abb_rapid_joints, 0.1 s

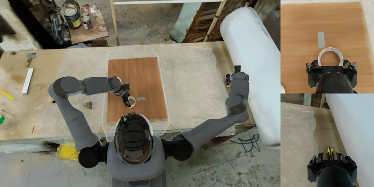R joints -130 -30 49 44 107 -22 -15, 603 -815 108, 61 -34 -72, -22 -94 26, 46. L joints 123 68 -63 -101 -85 20 30, 437 28 37, 0 -34 -94, -100 0 0, 80. Camera -144 -11 1209, 49 -3 -87, -6 -100 0
T_ROB_R: MoveAbsJ [-130.1,-29.6,48.8,44.3,106.9,-21.6,-15.0], vmax, fine, tool0;
T_ROB_R: g_MoveTo 46.1;
T_ROB_L: MoveAbsJ [123.4,68.0,-62.8,-100.7,-84.8,20.1,30.1], vmax, fine, tool0;
T_ROB_L: g_MoveTo 80.4;

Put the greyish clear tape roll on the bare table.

T_ROB_R: g_MoveTo 44.7;
T_ROB_L: MoveAbsJ [123.5,68.1,-62.8,-100.3,-84.7,20.0,30.3], vmax, fine, tool0;
T_ROB_L: g_MoveTo 39.7;
